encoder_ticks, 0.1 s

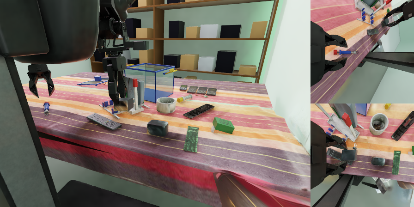R joints 68 -174 -45 -136 62 -42 32, 152 -105 97, -5 -8 -100, -99 -10 5, 47. L joints 76 119 12 -83 15 -56 -34, 165 311 71, -47 -55 -69, -76 65 0, 40. Camera -361 -415 321, 88 28 -38, 31 -95 0
2817,70,1537,506,2752,1576,2413,47,2912,3400,2182,1107,2222,1408,1663,40

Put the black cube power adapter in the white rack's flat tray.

2862,87,1500,548,2690,1600,2527,3,2912,3400,2182,1107,2222,1408,1663,40
